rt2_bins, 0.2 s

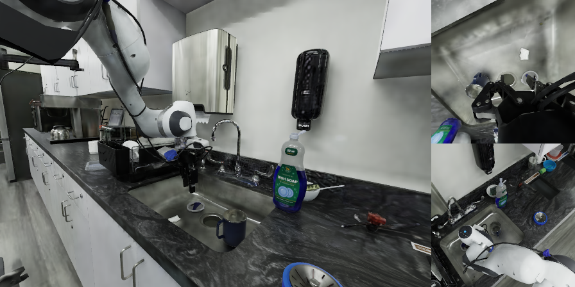R 680 91 167, 4 -6 -100, 35 93 -4, 66. Camera 204 -410 471, 78 61 -16, 62 -79 3

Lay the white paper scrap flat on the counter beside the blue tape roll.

0 120 147 97 130 134 134 66
